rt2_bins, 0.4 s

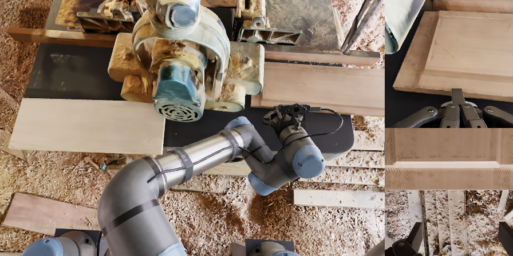R 598 -830 46, 0 11 -99, 100 -4 -1, 88. L 500 -340 19, 77 5 -64, 7 -100 0, 0. Camera 103 -94 878, 35 4 -94, 5 -100 -3

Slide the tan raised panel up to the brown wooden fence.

0 128 128 128 128 128 128 0 131 129 128 128 128 128 255
